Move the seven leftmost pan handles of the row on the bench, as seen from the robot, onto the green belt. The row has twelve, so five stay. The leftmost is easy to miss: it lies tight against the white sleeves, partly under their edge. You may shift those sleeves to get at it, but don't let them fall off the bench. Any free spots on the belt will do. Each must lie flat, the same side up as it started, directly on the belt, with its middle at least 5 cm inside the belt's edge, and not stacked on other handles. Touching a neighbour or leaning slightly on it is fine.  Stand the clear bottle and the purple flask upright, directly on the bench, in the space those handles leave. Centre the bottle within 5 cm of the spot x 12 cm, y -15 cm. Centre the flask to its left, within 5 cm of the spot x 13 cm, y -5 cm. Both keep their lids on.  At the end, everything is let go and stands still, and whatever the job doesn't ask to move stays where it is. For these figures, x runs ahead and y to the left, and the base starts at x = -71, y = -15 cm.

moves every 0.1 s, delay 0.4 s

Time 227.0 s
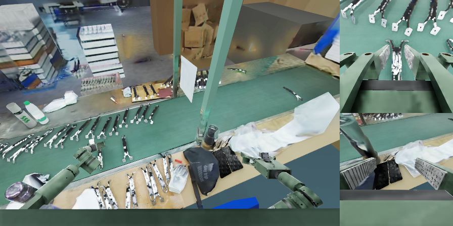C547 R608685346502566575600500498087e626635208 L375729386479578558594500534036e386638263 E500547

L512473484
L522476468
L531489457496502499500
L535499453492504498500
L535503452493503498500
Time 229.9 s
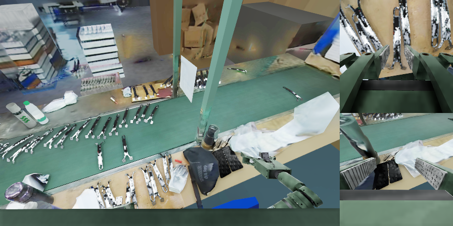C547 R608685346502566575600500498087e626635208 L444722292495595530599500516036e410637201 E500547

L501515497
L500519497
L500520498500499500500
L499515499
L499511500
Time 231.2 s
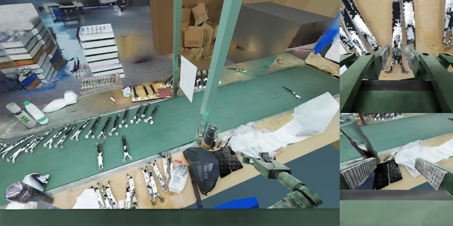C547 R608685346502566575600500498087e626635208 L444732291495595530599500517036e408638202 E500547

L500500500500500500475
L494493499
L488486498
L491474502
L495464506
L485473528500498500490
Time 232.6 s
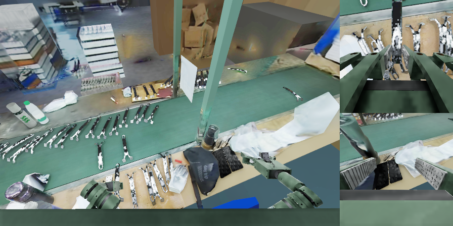C547 R608685346502566575600500498087e626635208 L424717319493595529597500523026e408643223 E500547

L468499558500496500490
L469504556500496500490
L469508556501496500490
L476519541
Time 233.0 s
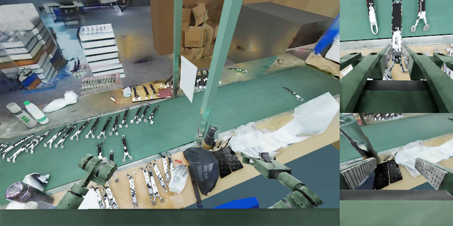C547 R608685346502566575600500498087e626635208 L413717340491595529596500528026e405644242 E500547

L484529527
L492525512
L498518503
L500509500
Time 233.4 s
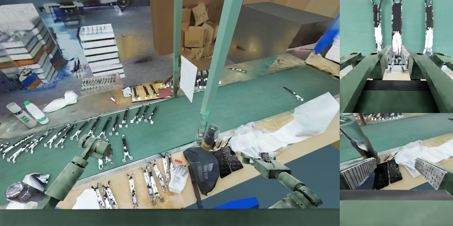C547 R608685346502566575600500498087e626635208 L399723365490595529594500534026e400639263 E500547

hold
hold
hold
hold
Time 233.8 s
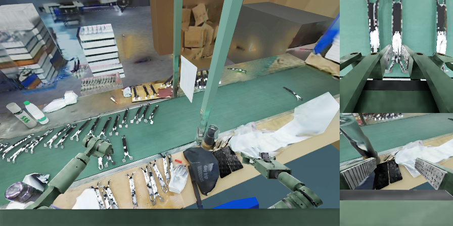C547 R608685346502566575600500498087e626635208 L397731368490595529594500534026e398637268 E500547

L500500500500500500517
L500500500500500500517
L500500500500500500516
L500500500500500500507
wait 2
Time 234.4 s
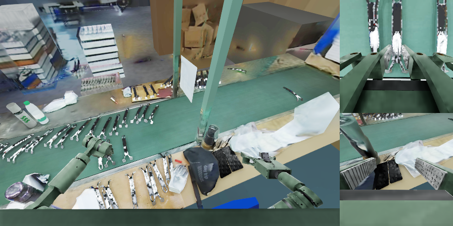C547 R608685346502566575600500498087e626635208 L397731368490595529594500534035e398637268 E500547

hold
L500488500
L500475500
L512474488
L524476476
L533488467502500501500
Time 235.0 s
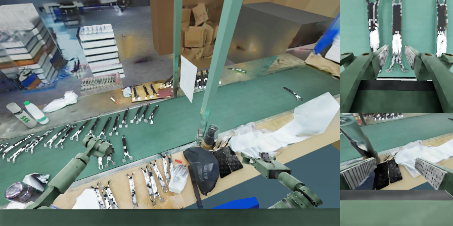C547 R608685346502566575600500498087e626635208 L397728368490595529594500534040e399638267 E500547

L537498462505501502500
L539503457504501501500
L539505457502501500500
L539506458502501501500
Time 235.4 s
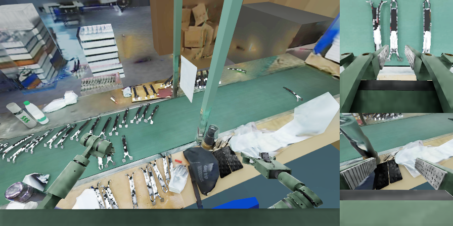C547 R608685346502566575600500498087e626635208 L404719361489595530594500534040e402640260 E500547

L539506458503500501500
L540505458503500500500
L539505458502501501500
L535505462502501501500
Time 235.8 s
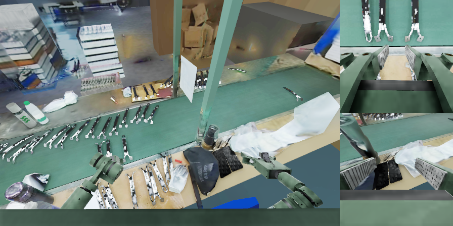C547 R608685346502566575600500498087e626635208 L422720342487592536595501533040e411643239 E500547

L532505465502500500500
L523503473502500501500
L518502479
L510502489
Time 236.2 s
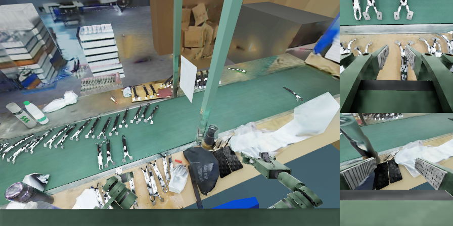C547 R608685346502566575600500498087e626635208 L436721327486591540595500532040e416642225 E500547

L503501497
hold
hold
L500508501
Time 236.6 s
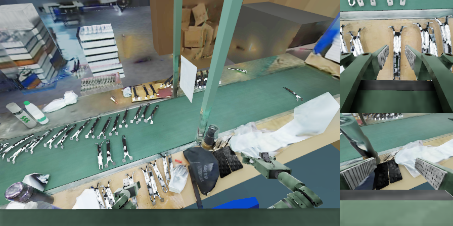C547 R608685346502566575600500498087e626635208 L446722316485590542595500532040e419640216 E500547

L499516501
L498519501
L499520500
L499515500
L499511500
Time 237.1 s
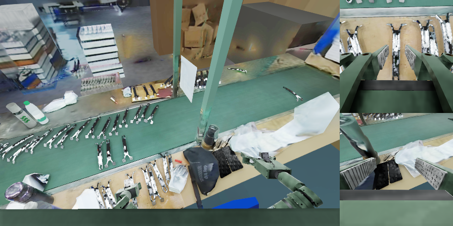C547 R608685346502566575600500498087e626635208 L446725316486590542595500532040e419641216 E500547

L500506500
hold
hold
hold
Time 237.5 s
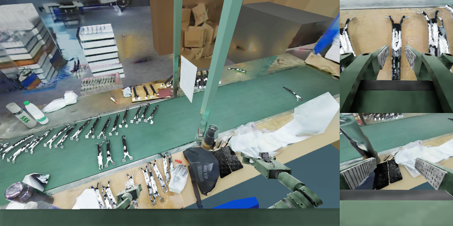C547 R608685346502566575600500498087e626635208 L446732316486590542595500532040e418641218 E500547

L500500500500500500460
L500500500500500500460
L500500500500500500470
L500500500500500500475
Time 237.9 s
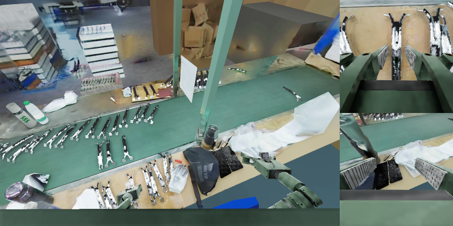C547 R608685346502566575600500498087e626635208 L446733316486590542595500532040e418641218 E500547

L500500500500500500475
L500500500500500500475
L500493500
L500486500
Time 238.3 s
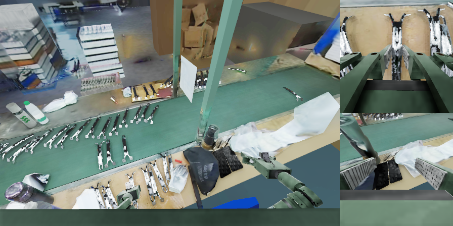C547 R608685346502566575600500498087e626635208 L446733316486590542595500532026e418641218 E500547

L499476502
L498467504
L488472522
L478481539
L473489548
L472495550
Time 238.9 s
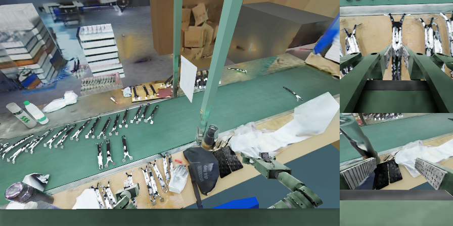C547 R608685346502566575600500498087e626635208 L445722317485590542595501532026e418641219 E500547

L470497551
L470498551
L471498551501499500490
L471498550
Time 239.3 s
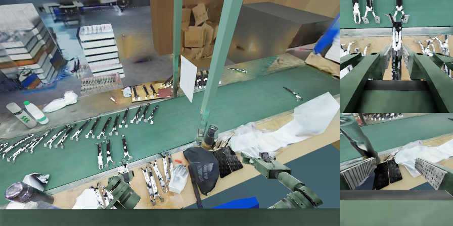C547 R608685346502566575600500498087e626635208 L436718333486590542595500532026e418642228 E500547

L471499550
L471500549500499500490
L471506548
L472513546
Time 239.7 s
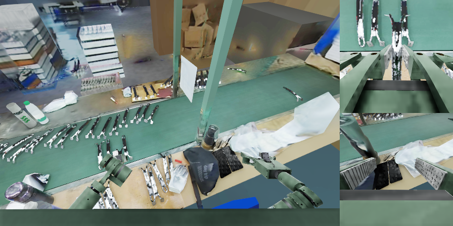C547 R608685346502566575600500498087e626635208 L422718357486590542595500533026e412642249 E500547

L480521532
L488526519
L495522507
L498514502
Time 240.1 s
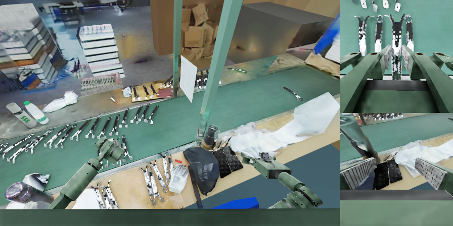C547 R608685346502566575600500498087e626635208 L412721375486590542594500533026e407638264 E500547

L500507500
hold
hold
hold
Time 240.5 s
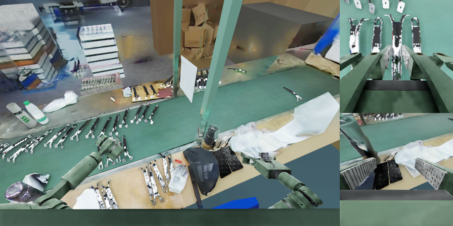C547 R608685346502566575600500498087e626635208 L407731382485590542594500534026e405635273 E500547

L500500500500500500514
L500500500500500500510
L500500500500500500509
hold
hold
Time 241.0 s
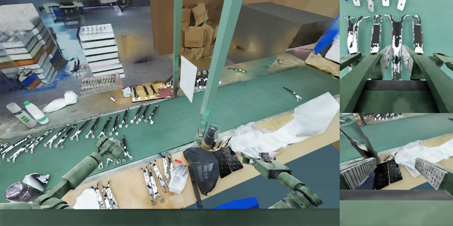C547 R608685346502566575600500498087e626635208 L407731382485590542594500534026e405634274 E500547

hold
hold
L500487500
L500474500
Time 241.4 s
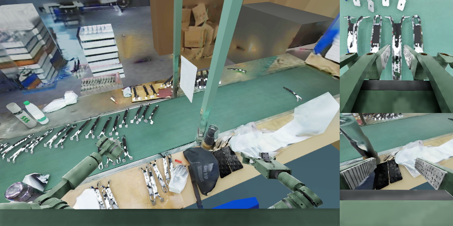C547 R608685346502566575600500498087e626635208 L407731382485590542594500534033e405635273 E500547

L504473482
L507475464
L509489450497497499500
L511498444496493498500
L512502442496494497500
L512503442496496498500
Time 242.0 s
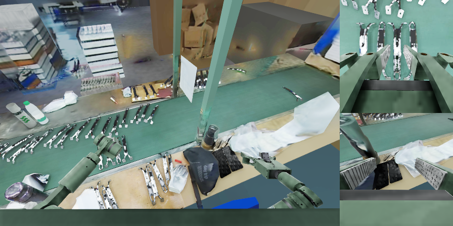C547 R608685346502566575600500498087e626635208 L408719375485589542594500534033e406638264 E500547

L511503442497496498500
L511504441497496498500
L511504442497496499500
L511503442497496498500
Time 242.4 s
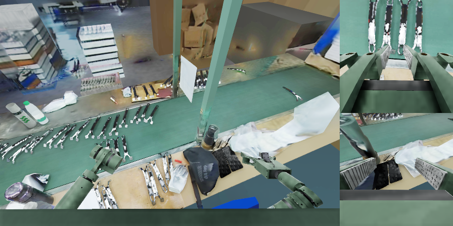C547 R608685346502566575600500498087e626635208 L413719350484592535591500541033e410643246 E500547

L511504441496496498500
L511504442496496499500e513489453
L511503441497496498500e512485451
L511503440497496498500
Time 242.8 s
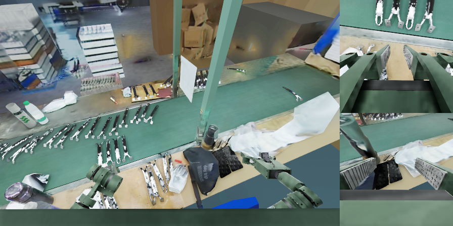C547 R608685346502566575600500498087e626635208 L417719326485594531588499547033e414642226 E500547

L510503445497496499500
L509503450497496499500
L507503461497497499500
L505503471
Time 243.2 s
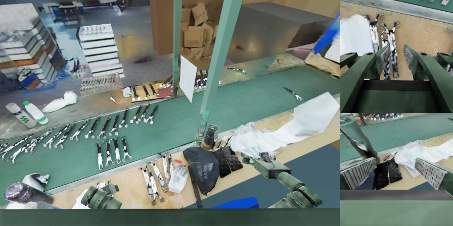C547 R608685346502566575600500498087e626635208 L421720304485595526585499552033e418638208 E500547

L503501485
L501500495
L500500500
hold
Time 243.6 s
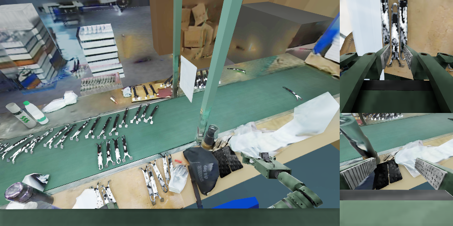C547 R608685346502566575600500498087e626635208 L425721284485596522583500556033e419631194 E500547

hold
L500508500500499499500
L500516499
L499519499
L499519500
L500516500
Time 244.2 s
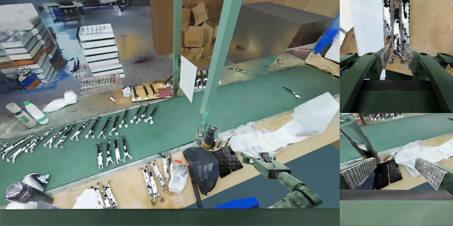C547 R608685346502566575600500498087e626635208 L425723283486597522582500557033e418630192 E500547

L500511500
L499505500
hold
hold
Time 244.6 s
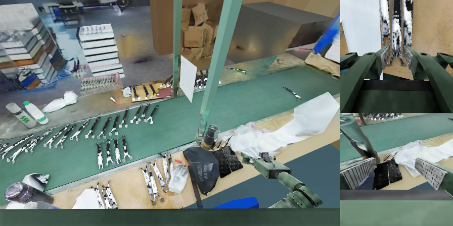C547 R608685346502566575600500498087e626635208 L425730283486597522582500557033e417631193 E500547

hold
L500500500500499500466
L500500500500499500466
L500501500500500500474
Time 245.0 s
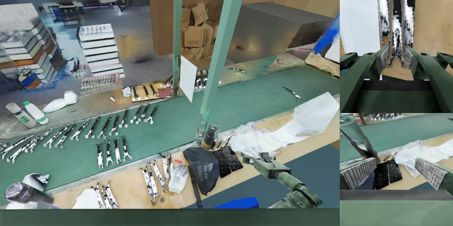C547 R608685346502566575600500498087e626635208 L425732282486597521582500557033e416632193 E500547

L500501500500500500475
L500500500500500500475
L499493498
L497486497
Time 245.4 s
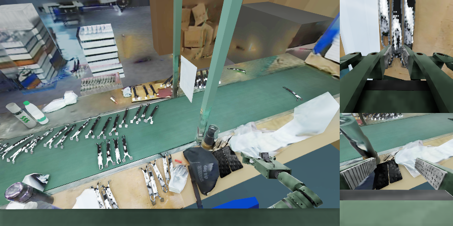C547 R608685346502566575600500498087e626635208 L425732283485597522582500557026e417631193 E500547

L496474500
L495465504
L480473520500501500490
L465483535500502500490
L457490542501504500490
L457497542501507500490
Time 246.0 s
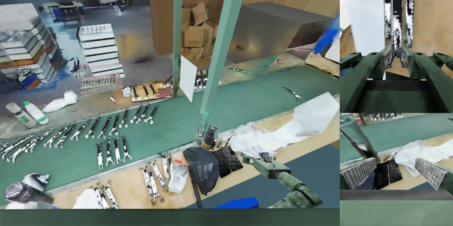C547 R608685346502566575600500498087e626635208 L423723282485597521582500557026e416631193 E500547

L455498544501506501490
L455498544501505501490
L455498543500504500490
L454498543500504500490
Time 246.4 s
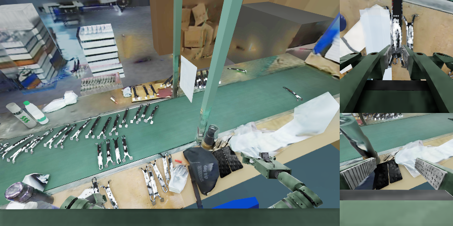C547 R608685346502566575600500498087e626635208 L406717298487597522586500551026e410638205 E500547

L455498544501505500490
L455499543501505500490
L455499543501505501490
L454499543500507501490
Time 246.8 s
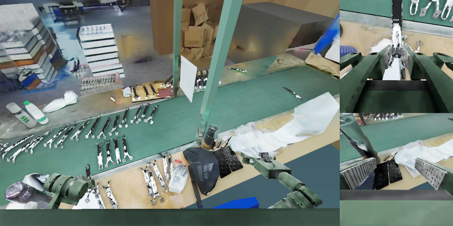C547 R608685346502566575600500498087e626635208 L390717314489597522589500546026e398643220 E500547

L455505541500505500490
L456511540501503500490
L469521529
L480528518
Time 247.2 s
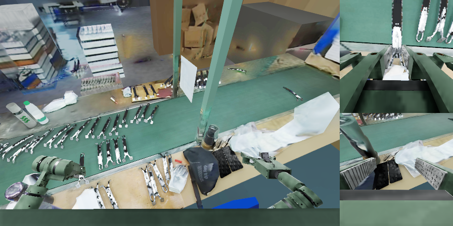C547 R608685346502566575600500498087e626635208 L368717334491597524593500536026e383642238 E500547

L491524508
L498516501
L500508500
hold
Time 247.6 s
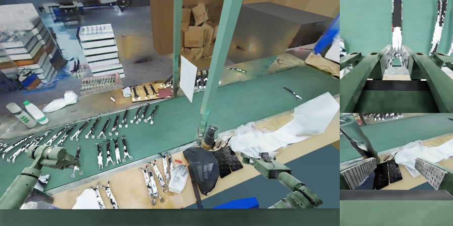C547 R608685346502566575600500498087e626635208 L355726347492596525594499534026e374638250 E500547

hold
hold
hold
L500500500500500500517
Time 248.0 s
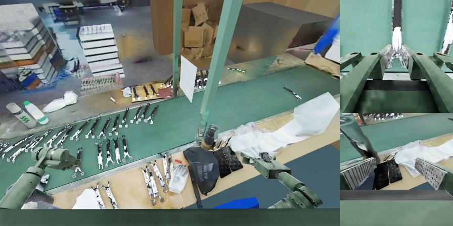C547 R608685346502566575600500498087e626635208 L354730348492597525594500534026e374638252 E500547

L500500500500500500517
L500500500500500500516
L500500500500500500506
hold
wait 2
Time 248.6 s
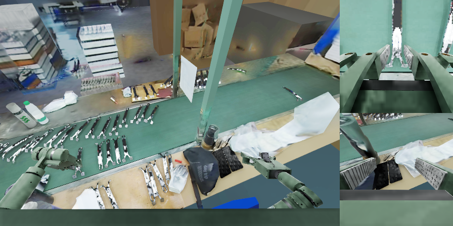C547 R608685346502566575600500498087e626635208 L354730348492597525594500534040e374638252 E500547

L500486499
L500473499
L516473489
L533477479500499501500
L544489471503495502500
L549499468506491502500
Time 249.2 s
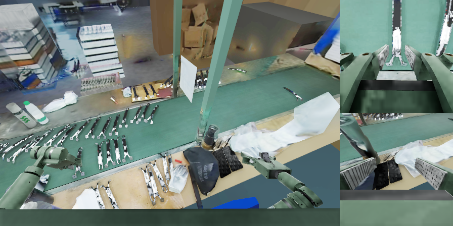C547 R608685346502566575600500498087e626635208 L354724348492597525594500534041e375639250 E500547

L551505465505491502500
L549506465503493502500
L550505465503494501500
L550506466503494501500
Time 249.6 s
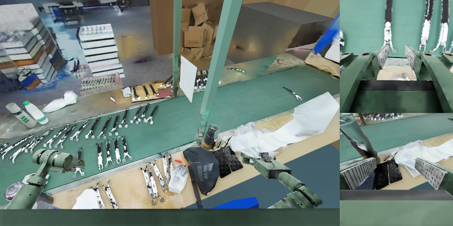C547 R608685346502566575600500498087e626635208 L371718337487595529591501541041e385642238 E500547

L551506464503494502500
L551505465503494502500
L547505467503494501500
L543505469503494501500
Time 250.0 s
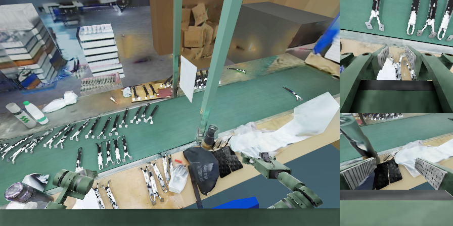C547 R608685346502566575600500498087e626635208 L392720322480593532587501550041e404642220 E500547

L533504475502496501500
L524503482501498501500
L513502491
L503501498
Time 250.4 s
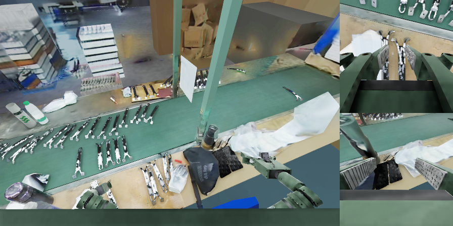C547 R608685346502566575600500498087e626635208 L412721309474590535581500558041e418637206 E500547

hold
hold
L500508500
L499516500
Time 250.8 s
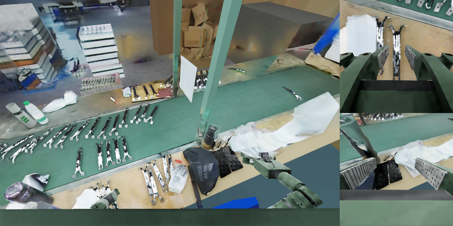C547 R608685346502566575600500498087e626635208 L418722305473589536580500560041e422634202 E500547

L499519500
L499519500
L499515500
L500511500
L500506500
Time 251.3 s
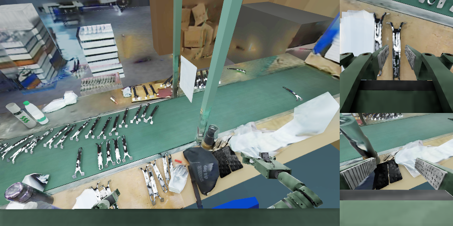C547 R608685346502566575600500498087e626635208 L418727305473589536580500560041e421635202 E500547

hold
hold
hold
L500500500500499500460
